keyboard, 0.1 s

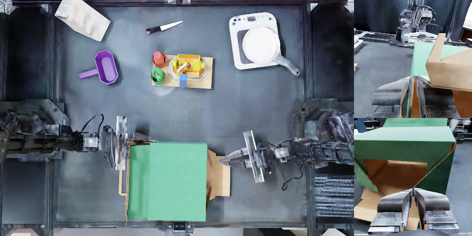R 138 787 -99, -95 25 -21, -21 4 98, 0. L -70 744 -40, 99 11 -1, 0 -12 -99, 2. Camera 852, -1 100 4, 100 1 0

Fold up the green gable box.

R> d9 f5 s4 e2 l1 L> x2
